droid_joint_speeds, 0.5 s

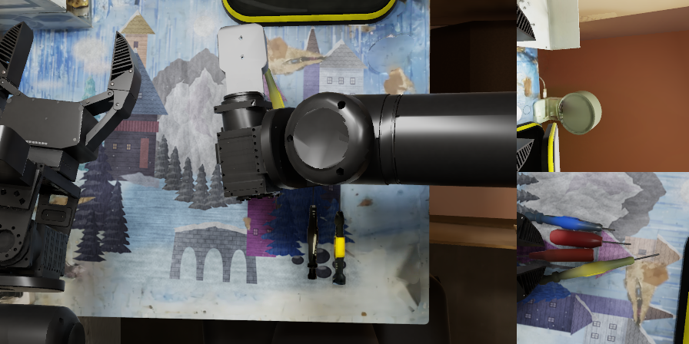R joints -69 -15 103 -92 -152 8 -70, 332 42 36, 0 0 -100, 3 -100 0, 21. L joints 19 11 3 -137 10 38 -6, 476 211 224, 95 -20 -26, -20 -98 1, 94. Camera 305 -17 853, 0 9 -100, -9 -99 -9

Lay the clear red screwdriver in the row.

[0.03, 0.03, 0.03, 0.08, 0.03, 0.02, 0.05, 0.77, 0.00, 0.00, 0.00, 0.00, 0.00, 0.00, 0.00, 0.00]
